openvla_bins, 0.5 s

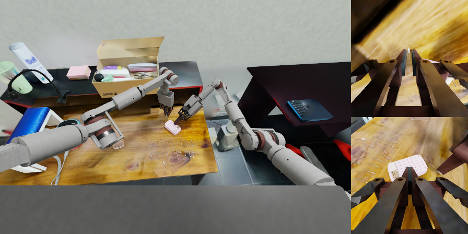R 5 32 861, -64 66 40, -44 -74 51, 0. L -53 -20 906, 0 58 82, 88 39 -28, 11. Base. Head 0 55. Camera 765, 1 -58 -82

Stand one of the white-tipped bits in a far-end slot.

128 128 128 128 128 128 0 128 129 128 128 128 128 39 128 128 128 128 128
